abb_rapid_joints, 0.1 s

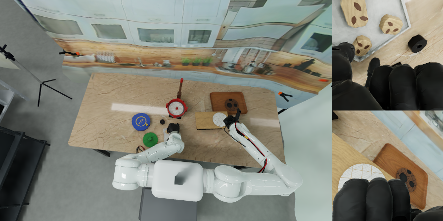R joints -58 -8 29 -112 135 -8 -41, 482 -362 204, 99 12 -2, 2 0 100, 89, tips -66 -87 183, -53 -211 202, -24 -119 108, -11 -113 98, 0 -120 88. L joints 79 -75 -28 -97 107 43 -59, 366 8 33, 1 1 -100, 96 28 2, 32, tips -45 132 200, -35 166 195, -32 128 106, -16 126 95, -5 130 83. Camera -38 54 1332, 40 2 -92, 9 -100 1
T_ROB_R: MoveAbsJ [-57.6,-8.2,29.1,-111.8,134.9,-7.7,-40.8], vmax, fine, tool0;
T_ROB_R: g_MoveTo 88.5;
T_ROB_R: Set_thumb [-66.2,-87.0,182.8];
T_ROB_R: Set_index [-53.1,-210.5,202.1];
T_ROB_R: Set_middle [-24.1,-118.8,108.2];
T_ROB_R: Set_ring [-11.1,-113.1,98.1];
T_ROB_R: Set_little [0.0,-120.1,88.2];
T_ROB_L: MoveAbsJ [79.1,-75.4,-27.5,-97.4,106.9,43.1,-59.3], vmax, fine, tool0;
T_ROB_L: g_MoveTo 31.6;
T_ROB_L: Set_thumb [-44.7,132.0,200.5];
T_ROB_L: Set_index [-34.8,165.6,195.2];
T_ROB_L: Set_middle [-32.1,128.0,105.6];
T_ROB_L: Set_ring [-15.7,126.0,95.0];
T_ROB_L: Set_little [-5.2,130.3,83.2];

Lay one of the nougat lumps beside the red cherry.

T_ROB_R: g_MoveTo 89.9;
T_ROB_R: Set_thumb [-65.5,-87.4,183.1];
T_ROB_L: MoveAbsJ [81.9,-77.2,-30.1,-94.4,107.0,41.7,-55.4], vmax, fine, tool0;
T_ROB_L: g_MoveTo 34.6;
T_ROB_L: Set_thumb [-44.6,132.1,200.4];
T_ROB_L: Set_index [-34.7,165.4,195.2];
